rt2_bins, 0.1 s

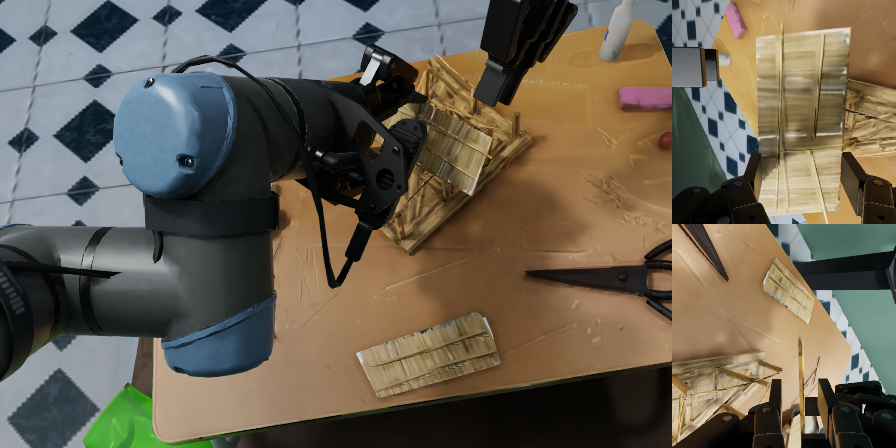R 580 -109 185, -51 49 -71, -50 50 71, 26. L 586 -22 145, 48 -46 -75, -56 50 -67, 55. Camera 160 -25 727, 49 11 -87, -6 -99 -16

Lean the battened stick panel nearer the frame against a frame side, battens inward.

0 128 128 127 128 128 128 180 129 128 128 127 127 126 126
